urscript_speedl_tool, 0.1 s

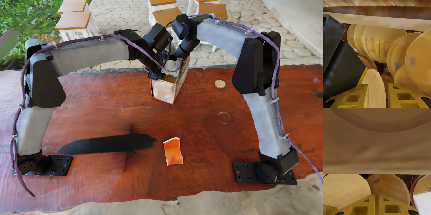R 20 458 515, -52 86 3, 40 21 89, 0. L 6 441 472, 37 84 39, -22 49 -84, 14. Camera 552, -2 84 55, 100 2 0

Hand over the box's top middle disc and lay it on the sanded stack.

speedl(in_tool([0.000, 0.000, 0.000, 0.00, 0.00, 0.00]), a=5) # right
rq_move(255) # right
speedl(in_tool([0.000, 0.000, 0.000, 0.00, 0.00, 0.00]), a=5) # left
rq_move(214) # left
